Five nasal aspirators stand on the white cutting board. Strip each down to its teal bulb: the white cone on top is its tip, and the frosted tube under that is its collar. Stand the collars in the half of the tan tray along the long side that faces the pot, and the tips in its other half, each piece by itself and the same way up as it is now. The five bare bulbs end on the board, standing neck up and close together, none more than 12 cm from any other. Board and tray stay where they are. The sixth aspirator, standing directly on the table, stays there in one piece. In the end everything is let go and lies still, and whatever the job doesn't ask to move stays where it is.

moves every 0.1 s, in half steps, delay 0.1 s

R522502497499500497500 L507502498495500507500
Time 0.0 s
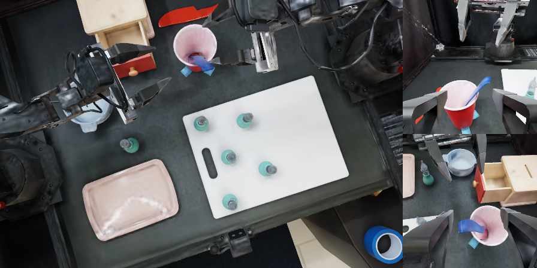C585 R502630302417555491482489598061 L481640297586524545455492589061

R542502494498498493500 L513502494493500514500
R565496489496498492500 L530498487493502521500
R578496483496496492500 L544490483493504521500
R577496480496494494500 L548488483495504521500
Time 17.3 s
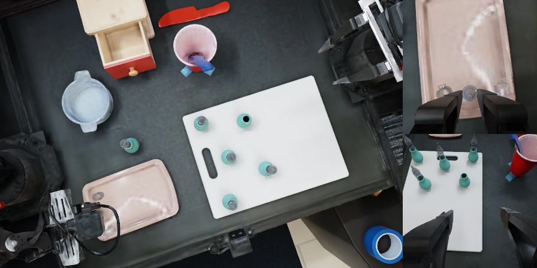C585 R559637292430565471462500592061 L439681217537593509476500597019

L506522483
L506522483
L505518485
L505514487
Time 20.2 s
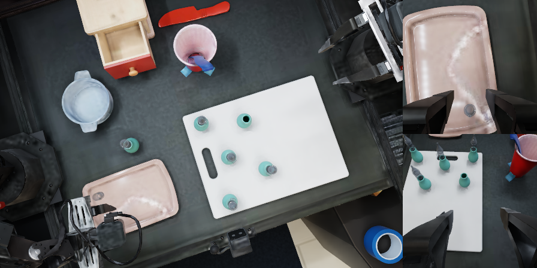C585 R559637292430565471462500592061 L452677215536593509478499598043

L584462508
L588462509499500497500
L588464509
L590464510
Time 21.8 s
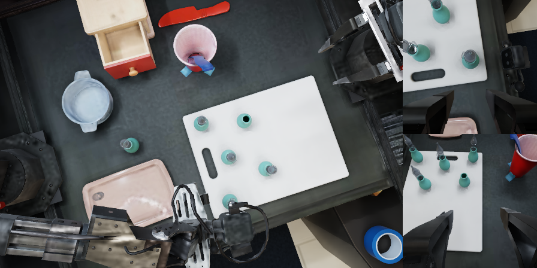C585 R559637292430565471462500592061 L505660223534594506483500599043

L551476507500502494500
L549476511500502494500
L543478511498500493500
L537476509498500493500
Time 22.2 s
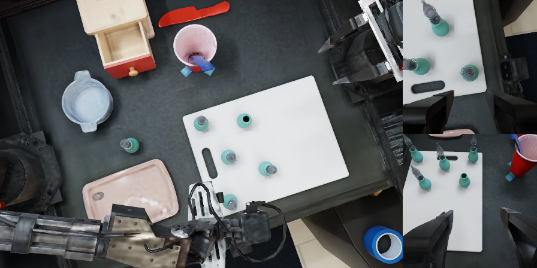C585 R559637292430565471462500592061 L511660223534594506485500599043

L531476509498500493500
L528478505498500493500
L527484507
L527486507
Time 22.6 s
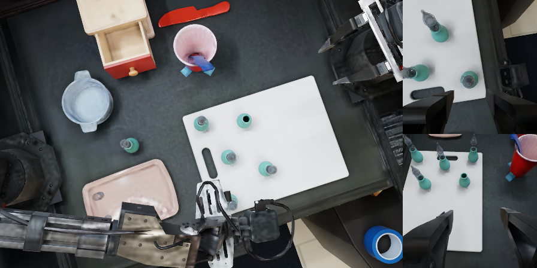C585 R559637292430565471462500592061 L514660223535594505485500599043

L527486507
L523480506498500493500
L519478507500500494500
L515476505500500494500
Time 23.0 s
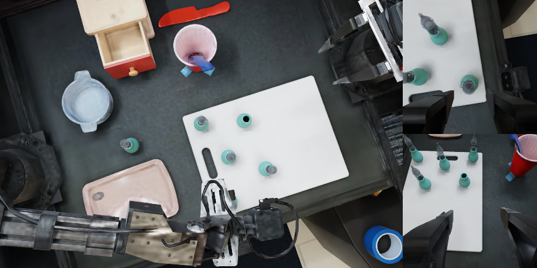C585 R559637292430565471462500592061 L516661224534594505485500599043

L514476507498500493500
L515478505498500493500
L514478507498500493500
L511480504500500494500
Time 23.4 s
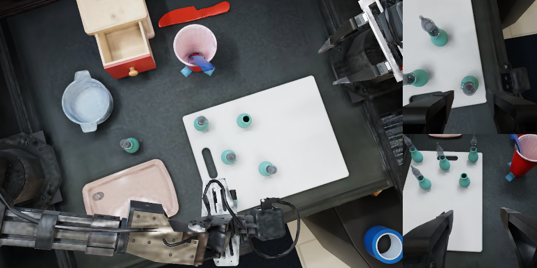C585 R559637292430565471462500592061 L517660224535594505485500599043

L508484503
L504488499
L502490501
L502492501
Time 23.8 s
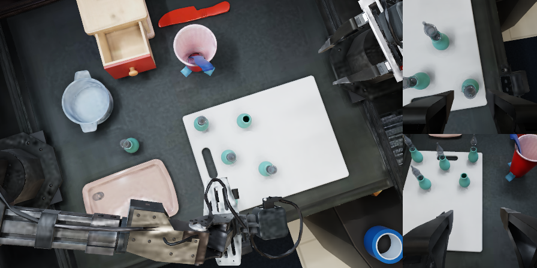C585 R559637292430565471462500592061 L518659224536593505485500599043

L500494500
L500494500
L498496499
hold
hold
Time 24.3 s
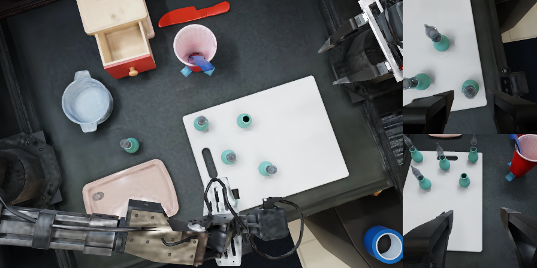C585 R559637292430565471462500592061 L518658224537593505485500599043

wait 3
L500520500
L500540500
L496552501
L496556501
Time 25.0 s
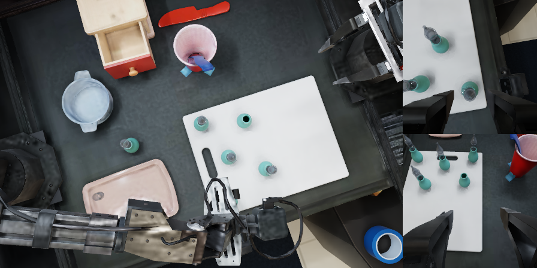C585 R559637292430565471462500592061 L518660224539592505486501599043

L494556500500498506500
L494552500500498506500
L493548502500498506500
L492542499
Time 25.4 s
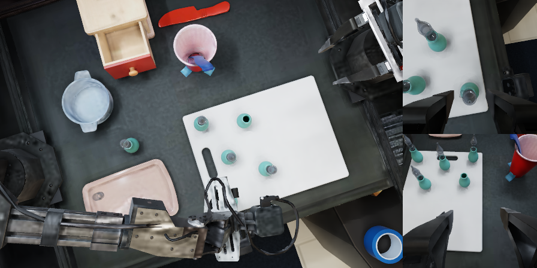C585 R559637292430565471462500592061 L519666224539592505486501599043

L494540500
L493540502
L493542502
L492538499
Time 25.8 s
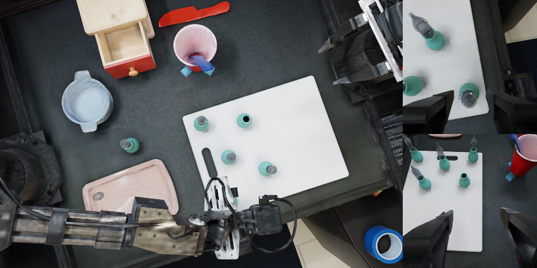C585 R559637292430565471462500592061 L519668224539592505486501599043

L493530502
L493526502
L493524502
L491524501
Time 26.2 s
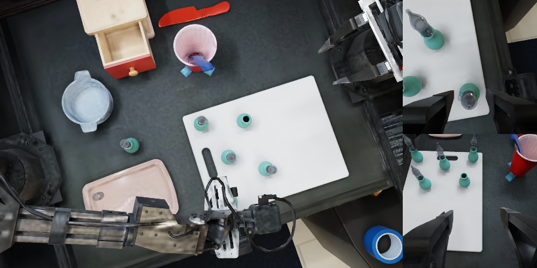C585 R559637292430565471462500592061 L519669224539592505486501599043

L491524501
L496516501
L496512501
L498506499
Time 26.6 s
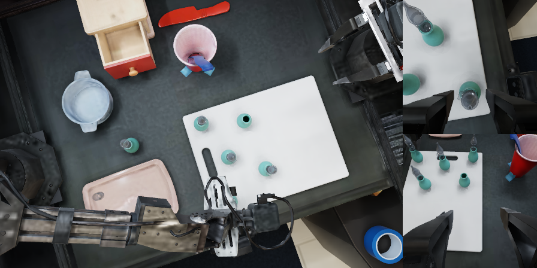C585 R559637292430565471462500592061 L518672224537593505485501599043

hold
hold
hold
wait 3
L500498500500498500468
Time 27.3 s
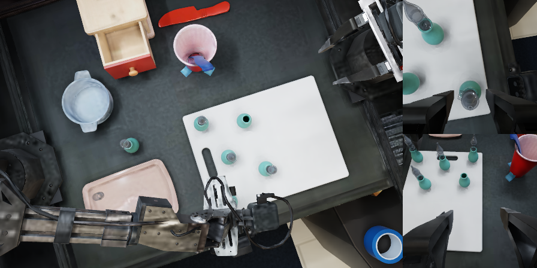C585 R559637292430565471462500592061 L518673224537593505485500599043

L500500500500500500468
L501498498501500498480
L500498500501500498488
L500500500500500500488
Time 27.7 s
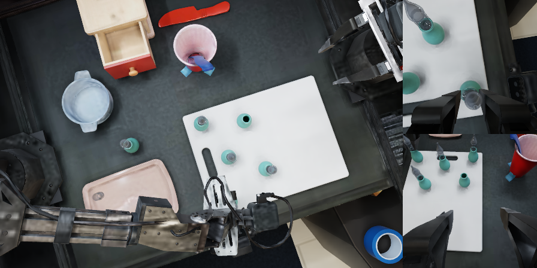C585 R559637292430565471462500592061 L518673225537593505485500599024

L499498497500500500488
L500486500
L499478497
L501452498
L503430497
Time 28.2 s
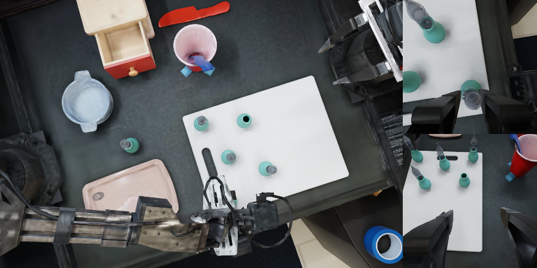C585 R559637292430565471462500592061 L517672225534594506484500599024

L487432500
L466450499498502493490
L441476501
L427492502
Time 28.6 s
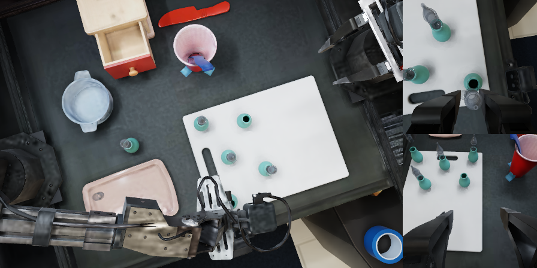C585 R559637292430565471462500592061 L511664226536593505484500599024

L425498503
L423504501
L422506500
L419510502
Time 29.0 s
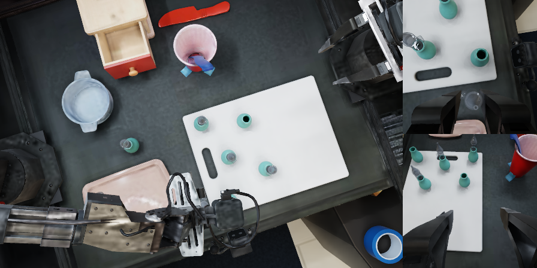C585 R559637292430565471462500592061 L498666227537593505484501599024

L418514503
L419518502
L418520503
L419522502
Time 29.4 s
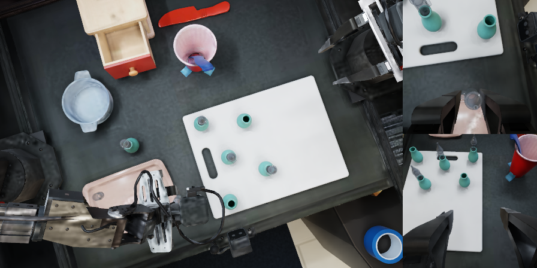C585 R559637292430565471462500592061 L483668228537593505484501599024

L418524503
L418526503
L418530503
L418530505
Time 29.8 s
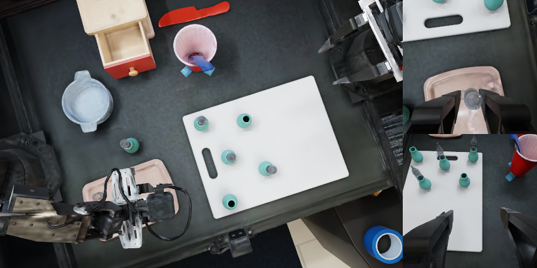C585 R559637292430565471462500592061 L469672229538592505484501599023

L418532505
L418536503
L427538502
L435534503
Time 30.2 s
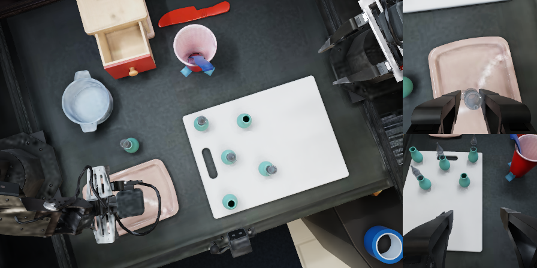C585 R559637292430565471462500592061 L456676230539592505483502599023

L453528503
L463526502
L468528501
L470528502
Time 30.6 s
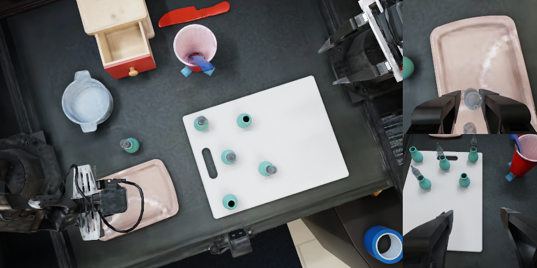C585 R559637292430565471462500592061 L449679230539592505484502599023

L474526502
L477522500
L481518500
L487520500502502505490
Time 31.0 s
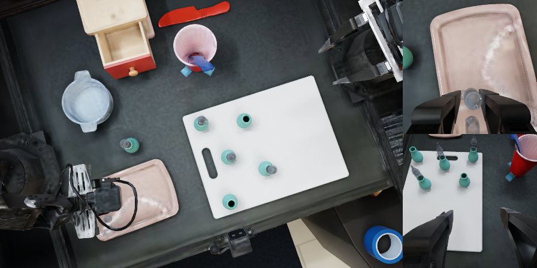C585 R559637292430565471462500592061 L447681230539592505484502599023

L489524500
L489528500
L489524500
L489520500502502505490
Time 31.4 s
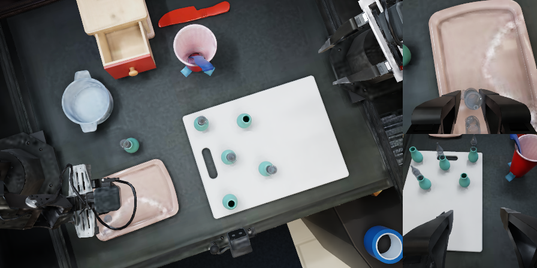C585 R559637292430565471462500592061 L446684230539592505484502599023

L491514501502502505490
L491514501502502505490
L489512500502502505490
L491512501502502505490
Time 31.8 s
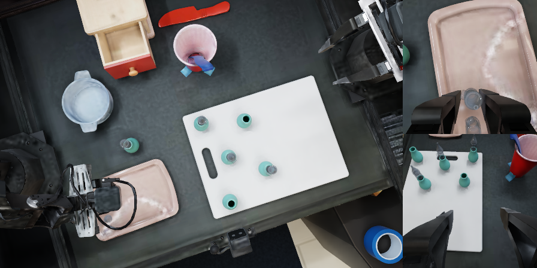C585 R559637292430565471462500592061 L446684230539592505484501599023

L491510501
L496506501
hold
hold
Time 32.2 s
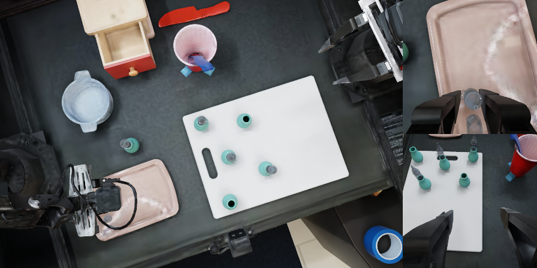C585 R559637292430565471462500592061 L445686230538592506485500599023

hold
hold
L500500500499498502514
L500496500500498500513
L498476499500500500509
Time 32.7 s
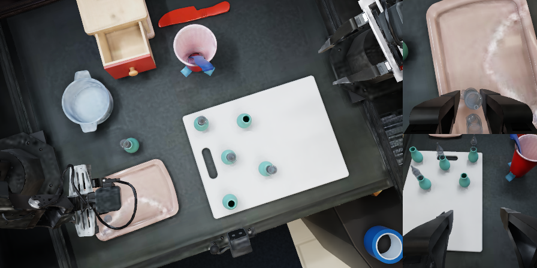C585 R559637292430565471462500592061 L445686231537593506484500599034

L496456499
L501462498
L506478496
L508490496
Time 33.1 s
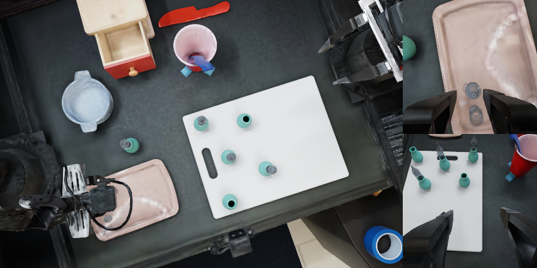C585 R559637292430565471462500592061 L443681231536593506484500599035

L510490495
L510492497
L510492495
L507494498
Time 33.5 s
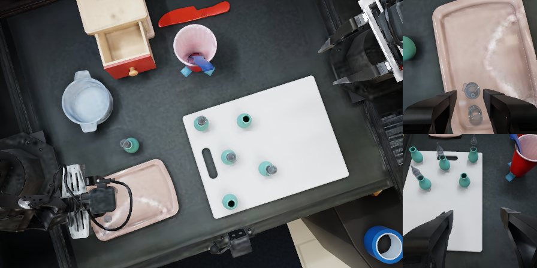C585 R559637292430565471462500592061 L443681231536593506484500599035

L505496498
hold
hold
hold
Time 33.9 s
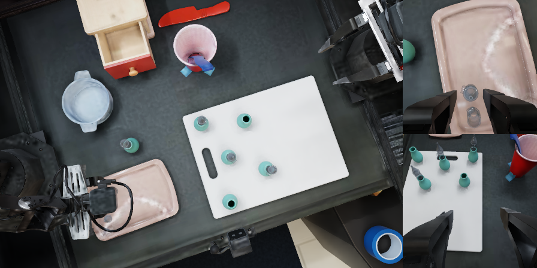C585 R559637292430565471462500592061 L444680230537593506485500599035

L500500500500500500476
L500500500500500500476
L500502500500500500486
L497502501500500500493
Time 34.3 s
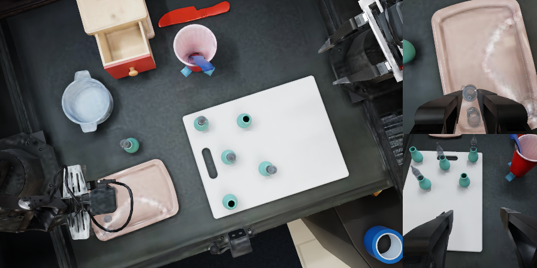C585 R559637292430565471462500592061 L444680230537593506485500599019

L497500501500500500493
L500500500500500500493
L500492500
L500482500
L500472500
L500468500
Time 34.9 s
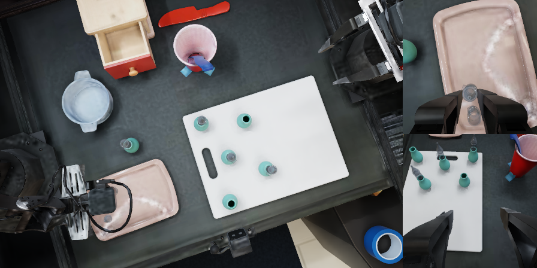C585 R559637292430565471462500592061 L444678231537593506484500599019

L506478483
L512492466
L518514449
L518530447
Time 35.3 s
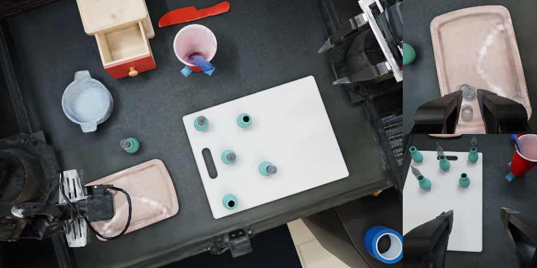C585 R559637292430565471462500592061 L445676226537593505484501599019

L519532452
L512520470
L511520481
L510522484
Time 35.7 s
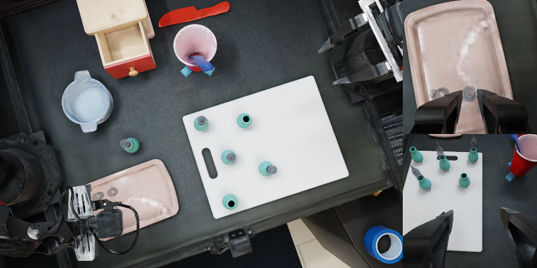C585 R559637292430565471462500592061 L447681219537593506484500599019

L508522484
L505518485
L506514487
L505510491
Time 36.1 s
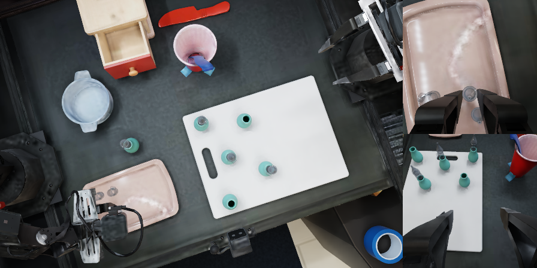C585 R559637292430565471462500592061 L448685217537593506484500599019

L503510497
L503512499
L501514498
L497514501
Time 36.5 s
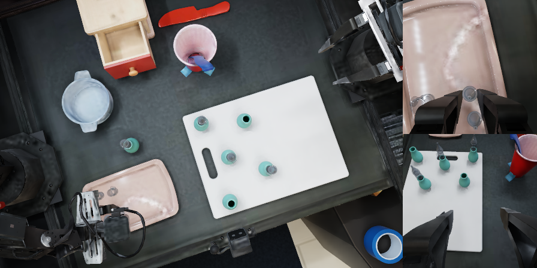C585 R559637292430565471462500592061 L449687216538593505484501599019

L497508501
L494506504
L494504504
L494504504
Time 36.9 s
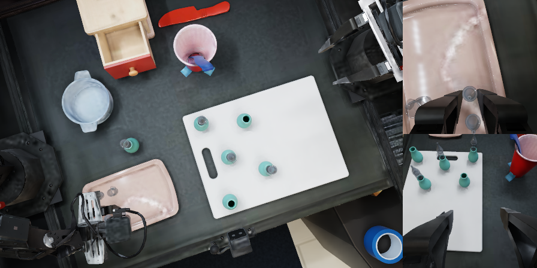C585 R559637292430565471462500592061 L450688216538592505485501599019

L494504504
L494502504
L494502504
L494502504
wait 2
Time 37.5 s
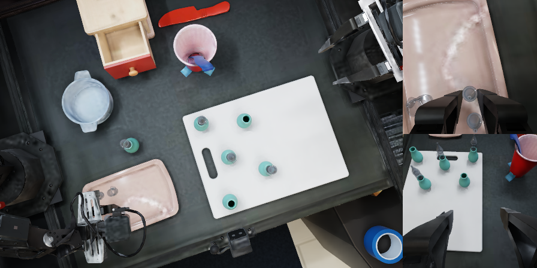C585 R559637292430565471462500592061 L449688216537593506485500599019

hold
hold
L503498499500500500525
L500498500500500500525
L500480500498500499516
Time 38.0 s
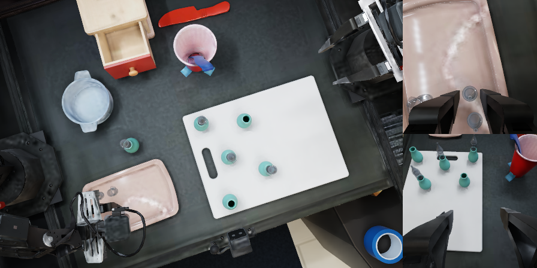C585 R559637292430565471462500592061 L449688216537593506485500599041

L501464498
L518454515
L536450530500496500500
L551452547498492499500
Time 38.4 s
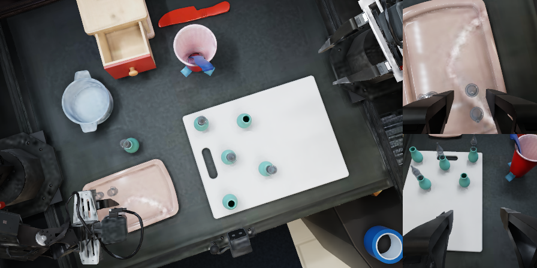C585 R559637292430565471462500592061 L450682218537593505486500599043

L558456554499492497500
L560458553499492497500
L560460553497492497500
L561462555497494497500
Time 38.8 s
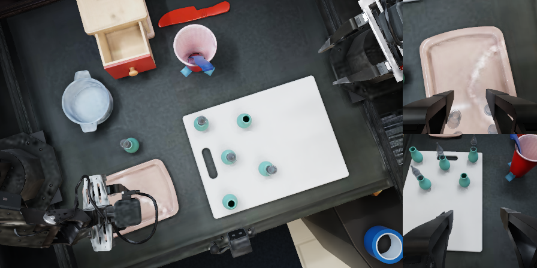C585 R559637292430565471462500592061 L458675228536593507483500599043

L561464555498494499500
L561464557498492499500
L563464558499494497500
L563466558499494497500
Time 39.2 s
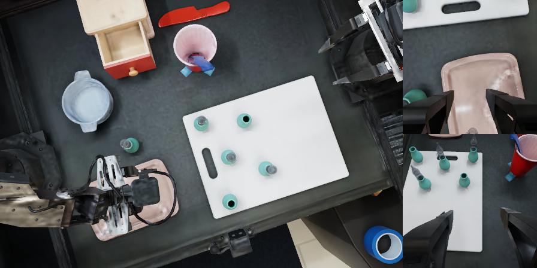C585 R559637292430565471462500592061 L467670238536593507481500598043

L564464558499494497500
L564464560499494497500
L564466560499494497500
L563466562499494496500
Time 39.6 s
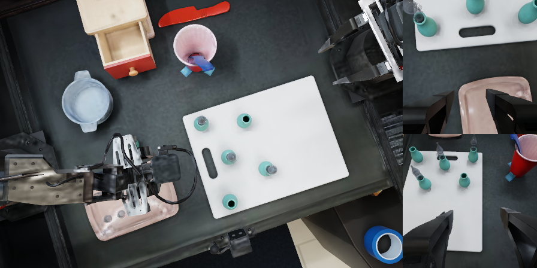C585 R559637292430565471462500592061 L477665248535593508478500598043

L565466563499494496500
L565466563499494496500
L565468563499494497500
L563468562499496496500
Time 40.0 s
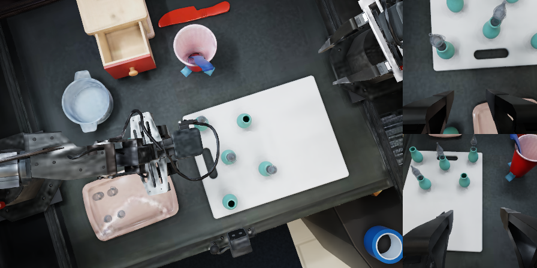C585 R559637292430565471462500592061 L486661258535593509475500597043

L556472558499496496500
L542478542
L538480537
L537482534
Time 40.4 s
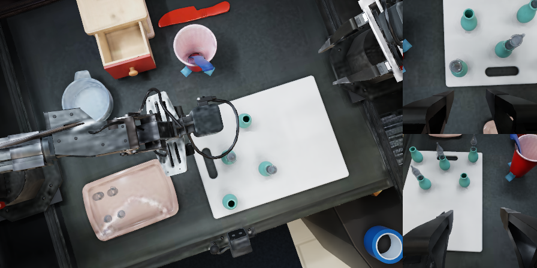C585 R559637292430565471462500592061 L493659265534593509474501597043

L533482533501496496500
L529484531
L527484526
L522484522
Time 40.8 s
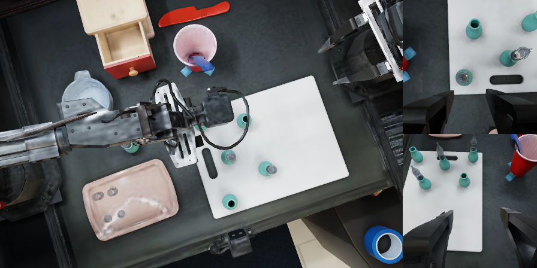C585 R559637292430565471462500592061 L497659269534594509473500596043

L519488519
L519490519
L519492519
L519492519500498494500
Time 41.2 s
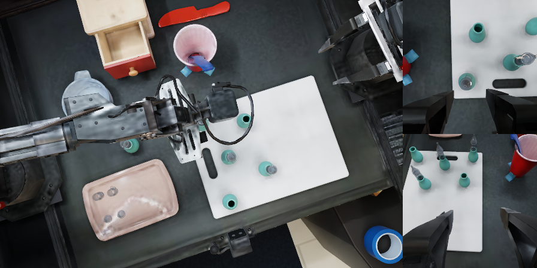C585 R559637292430565471462500592061 L498659270533594509473500596043

L518490517500498494500
L514488513502498494500
L513482511502500494500
L512482508502500494500
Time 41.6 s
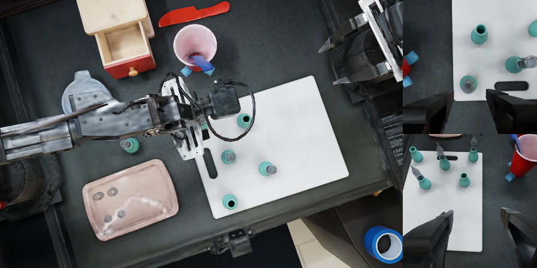C585 R559637292430565471462500592061 L499660272534594509472500596043

L512484508500500494500
L510484508
L509486510
L506490506
L504494501
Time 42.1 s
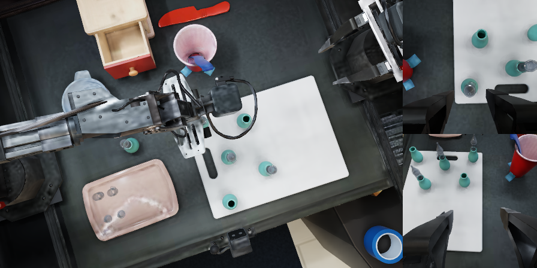C585 R559637292430565471462500592061 L500659273535593510472501596043

hold
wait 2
L500514500
L500534500
L496548499
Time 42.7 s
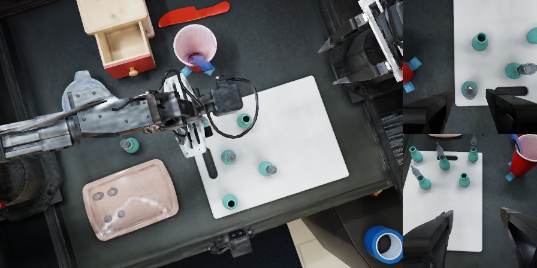C585 R559637292430565471462500592061 L501659273538592510472501596043

L492556497
L491552497
L491544497
L491538497
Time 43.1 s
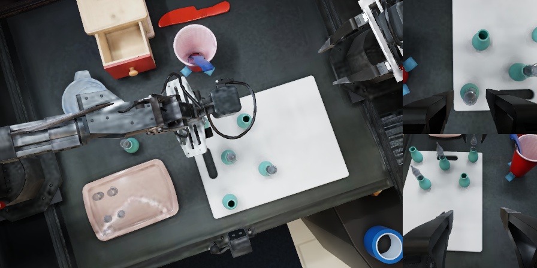C585 R559637292430565471462500592061 L502665273538592510472501596043

L492534497
L491532497
L491534497
L489536496
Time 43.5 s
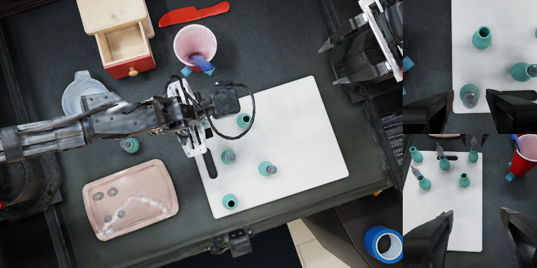C585 R559637292430565471462500592061 L502669273538592510472501596043

L489530496
L491522497
L491518497
L491516497
